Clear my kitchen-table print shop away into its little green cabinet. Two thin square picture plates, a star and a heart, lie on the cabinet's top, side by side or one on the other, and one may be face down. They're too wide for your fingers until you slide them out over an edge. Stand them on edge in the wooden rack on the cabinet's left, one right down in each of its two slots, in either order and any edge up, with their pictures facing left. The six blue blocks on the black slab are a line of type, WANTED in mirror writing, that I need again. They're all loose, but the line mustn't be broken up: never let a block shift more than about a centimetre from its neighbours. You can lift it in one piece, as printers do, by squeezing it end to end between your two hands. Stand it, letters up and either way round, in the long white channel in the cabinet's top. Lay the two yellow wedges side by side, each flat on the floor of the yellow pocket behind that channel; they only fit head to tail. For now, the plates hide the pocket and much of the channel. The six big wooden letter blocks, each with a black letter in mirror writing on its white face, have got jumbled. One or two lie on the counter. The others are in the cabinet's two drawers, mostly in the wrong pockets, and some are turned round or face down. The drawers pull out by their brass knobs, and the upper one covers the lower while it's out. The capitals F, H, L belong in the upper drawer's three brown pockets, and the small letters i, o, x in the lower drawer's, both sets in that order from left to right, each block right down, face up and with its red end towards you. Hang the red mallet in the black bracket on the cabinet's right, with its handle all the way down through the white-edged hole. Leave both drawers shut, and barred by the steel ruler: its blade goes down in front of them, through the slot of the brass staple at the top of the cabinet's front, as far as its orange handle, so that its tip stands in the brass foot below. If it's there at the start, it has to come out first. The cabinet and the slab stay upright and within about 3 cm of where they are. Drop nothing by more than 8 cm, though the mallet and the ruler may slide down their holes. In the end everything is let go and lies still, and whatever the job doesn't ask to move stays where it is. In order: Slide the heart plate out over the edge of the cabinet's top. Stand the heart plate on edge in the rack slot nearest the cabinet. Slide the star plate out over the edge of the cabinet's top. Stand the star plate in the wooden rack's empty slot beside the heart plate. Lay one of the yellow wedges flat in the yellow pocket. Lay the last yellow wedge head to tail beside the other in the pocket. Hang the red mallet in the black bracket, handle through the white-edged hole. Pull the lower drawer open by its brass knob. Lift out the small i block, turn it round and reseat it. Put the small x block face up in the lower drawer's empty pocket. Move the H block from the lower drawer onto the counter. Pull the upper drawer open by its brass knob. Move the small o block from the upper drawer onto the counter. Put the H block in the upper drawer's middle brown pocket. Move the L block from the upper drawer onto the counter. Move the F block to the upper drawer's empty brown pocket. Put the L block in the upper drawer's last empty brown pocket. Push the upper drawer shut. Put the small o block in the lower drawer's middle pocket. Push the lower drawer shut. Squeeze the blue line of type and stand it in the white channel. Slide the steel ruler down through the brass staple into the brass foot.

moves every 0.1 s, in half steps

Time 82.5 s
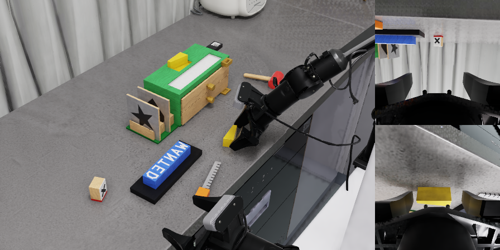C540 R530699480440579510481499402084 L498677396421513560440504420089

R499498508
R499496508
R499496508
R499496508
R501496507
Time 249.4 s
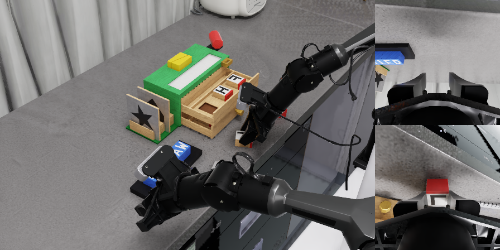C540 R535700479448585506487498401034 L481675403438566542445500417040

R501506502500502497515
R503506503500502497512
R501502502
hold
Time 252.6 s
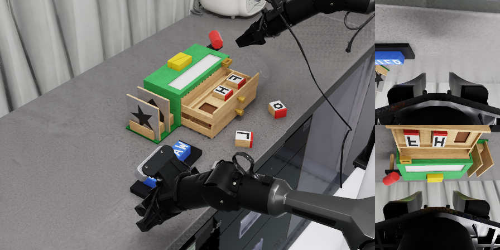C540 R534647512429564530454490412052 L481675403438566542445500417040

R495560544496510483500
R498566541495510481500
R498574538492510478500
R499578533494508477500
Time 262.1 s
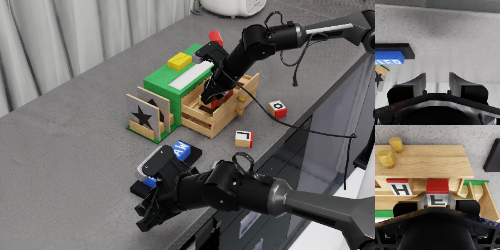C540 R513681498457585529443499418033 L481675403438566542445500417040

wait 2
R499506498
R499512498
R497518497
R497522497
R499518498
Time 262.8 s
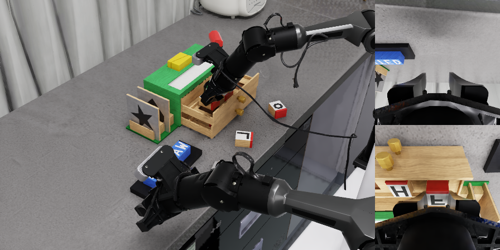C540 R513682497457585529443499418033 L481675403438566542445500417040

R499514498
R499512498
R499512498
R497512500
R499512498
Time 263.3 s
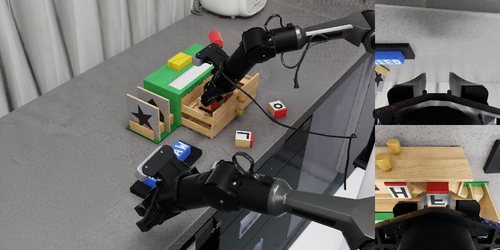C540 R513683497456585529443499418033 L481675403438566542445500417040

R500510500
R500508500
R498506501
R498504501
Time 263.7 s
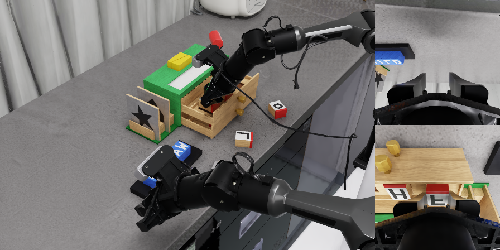C540 R513684497457585529443499418033 L481675403438566542445500417040

hold
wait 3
R500506500
R500512500497502500490
R500518500
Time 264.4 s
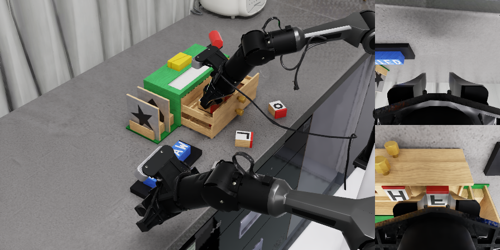C540 R513685497457585529443499418033 L481675403438566542445500417040

R501522502
R501516502
R502512499
R501504502500500500515
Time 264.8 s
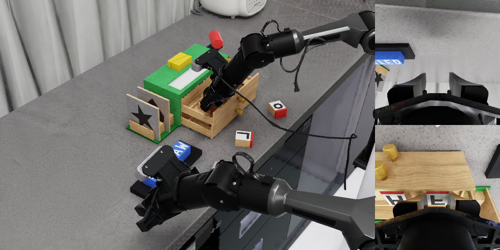C540 R513687497457586529443498418034 L481675403438566542445500417040

R501504502500500500515
R501504502500500500512
hold
hold
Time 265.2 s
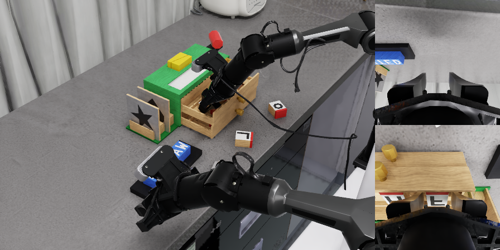C540 R513687497457585528443498418047 L481675403438566542445500417040

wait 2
R506484498
R509468495
R514454491
R514440488
R521432475499488508500
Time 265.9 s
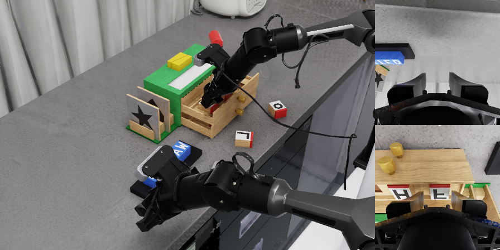C540 R515682497457585529442499419047 L481675403438566542445500417040

R529428466499478514500
R540438454499472517500
R546450446499468517500
R549484440498466510510
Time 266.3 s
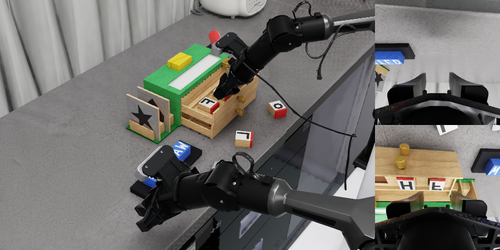C540 R522672492447582523454495412049 L481675403438566542445500417040

R551510439498464504510
R547538445500466497505
R541550450500468494500
R522538464500478497500
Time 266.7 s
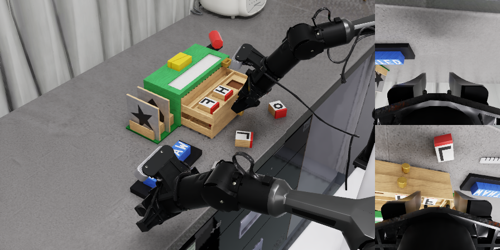C540 R532678485446583515469496405056 L481675403438566542445500417040

R516536469500482497500
R512538471499482496500
R514540473499482496500
R508530478497486497500
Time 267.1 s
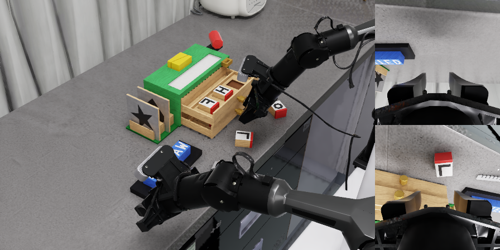C540 R535684483447584511477498403056 L481675403438566542445500417040

R503524479497490497500
R502524480497490497500
R502524480497490497500
R502524480496492498500
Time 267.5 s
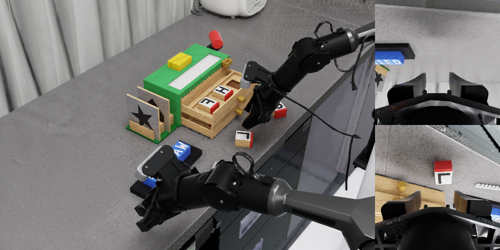C540 R537687482448585510481500402056 L481675403438566542445500417040

R500522482496492498500
R500520482496492498500
R500520482497492497500
R500518482497494497500
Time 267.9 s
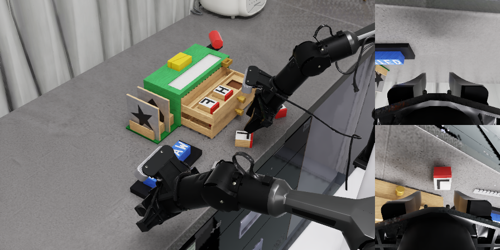C540 R538689481449586508484500401056 L481675403438566542445500417040

R499514483
R496510485
R494508487
R494508487
R494508487
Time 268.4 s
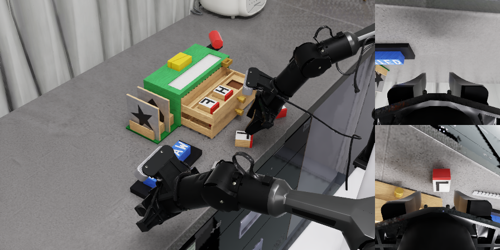C540 R538690480449586508485500401056 L481675403438566542445500417040

R494508487
R494508490
R496506493
R497504497
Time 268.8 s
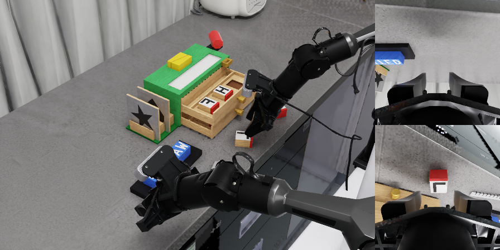C540 R538691479450586507485499401056 L481675403438566542445500417040

hold
hold
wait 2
R493512501500498503500
R489524499
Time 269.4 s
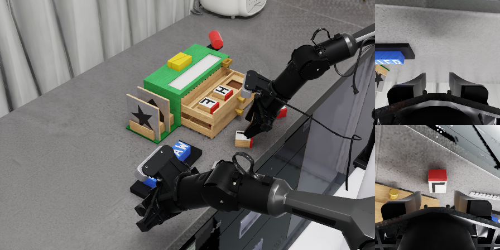C540 R537692478449586506486499401056 L481675403438566542445500417040

R487530500498496501500
R494528502
R497524505
R500522506
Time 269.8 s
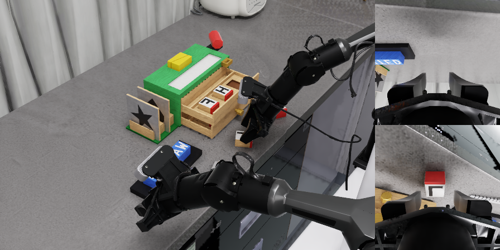C540 R535695478448586504489498401056 L481675403438566542445500417040

R499522508
R499522508
R499520508
R499520508
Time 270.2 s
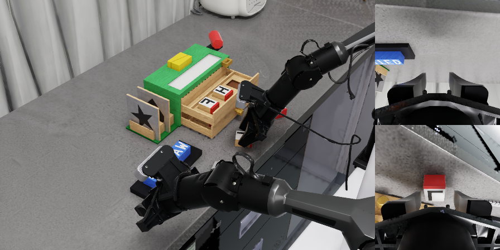C540 R534698478449586504489498401056 L481675403438566542445500417040

R502514509
R504510507
R505504509
R505504509
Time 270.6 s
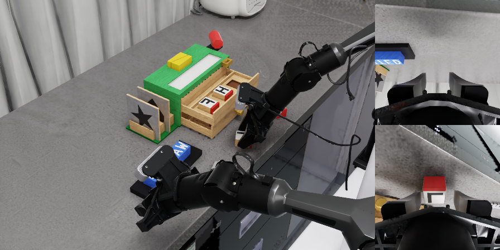C540 R534699478449586504489498401056 L481675403438566542445500417040

R505504509
R505504509
R505502506
R503500503
hold
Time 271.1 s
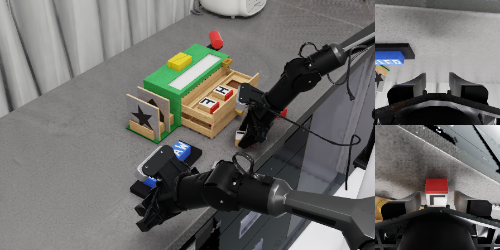C540 R534700479449586504488498401056 L481675403438566542445500417040

hold
hold
R500498500501500502460
R500498500502500499460
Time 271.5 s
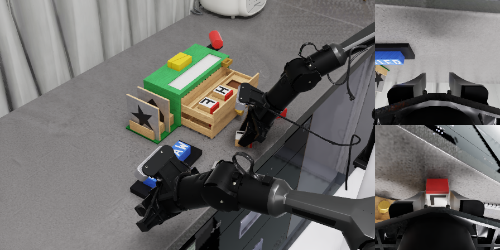C540 R534700479449586505488498401038 L481675403438566542445500417040

R500498500500500500460
R500498497500498500468
R500498497500498500468
R499498498500498500468
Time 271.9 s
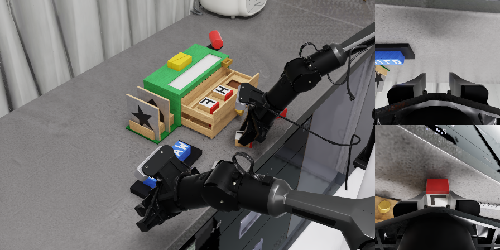C540 R534700479449586505488499401033 L481675403438566542445500417040

R499472498
R500448500
R498426507499502508490
R496418514500506516490
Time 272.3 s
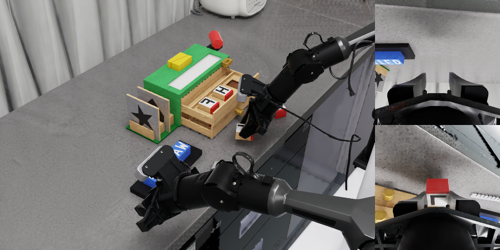C540 R534692479447585505488498401033 L481675403438566542445500417040

R494416518498506520490
R492416522498508523490
R491416526498508523490
R491416523498508523490
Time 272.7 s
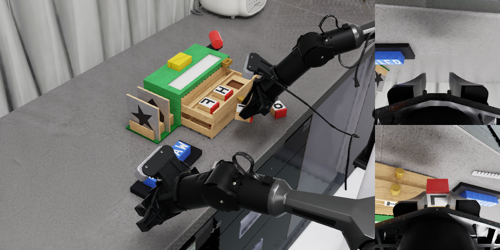C540 R534679483438578506485496401033 L481675403438566542445500417040

R489414525498508523490
R489414525499508524490
R489414527499508524490
R489414527499510524490
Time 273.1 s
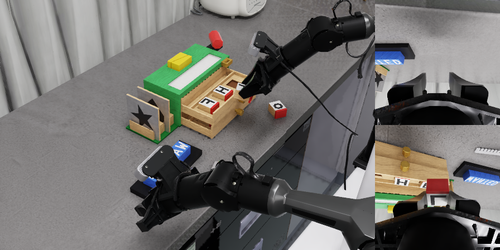C540 R533666487430571509481493402033 L481675403438566542445500417040

R489412530501510523490
R487412532500510521490
R487414537501512523490
R488414542501512523490
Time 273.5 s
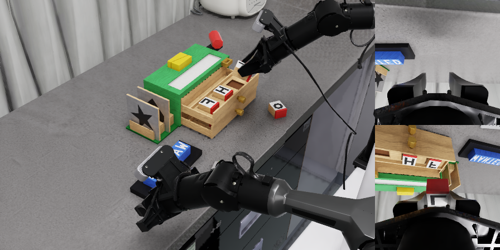C540 R532654492424564513476491403033 L481675403438566542445500417040

R487420547500514521490
R488422554501516520490
R487440563500518516490
R488456570499520511490
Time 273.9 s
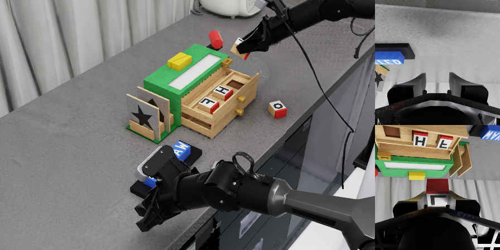C540 R531644501421557521467490406033 L481675403438566542445500417040

R488490573498520501490
R485520570498520494490
R485544560497516487490
R487556553496516485490
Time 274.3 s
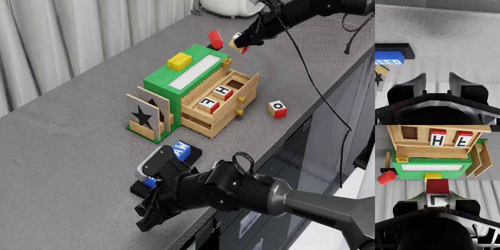C540 R532648512427562528457490410033 L481675403438566542445500417040

R490560547496514483490
R492566543496512483490
R494572539495510481490
R497576537493510480490
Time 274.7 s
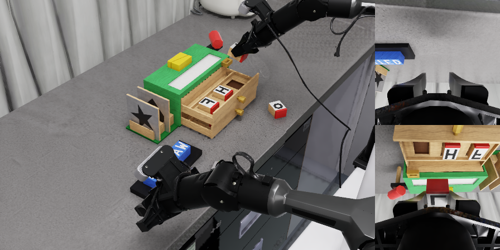C540 R532659518437571530450492414033 L481675403438566542445500417040

R497580534492510478490
R499578530492508478490
R497556521496506485490
R499548517497506487490
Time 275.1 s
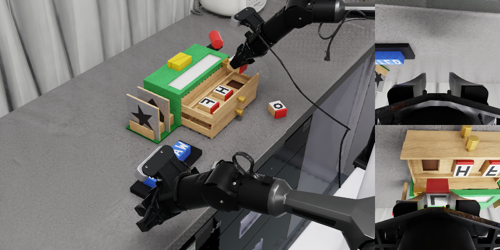C540 R532670522446579530446495416033 L481675403438566542445500417040

R499544514495504488490
R500542516495504488490
R500536516497504490490
R499530511498504491490
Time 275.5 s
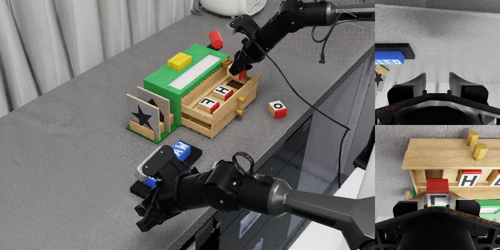C540 R533676523452583529444497417033 L481675403438566542445500417040

R499524508498504494490
R499520508498504494490
R501518510499502496490
R501518510498504494490
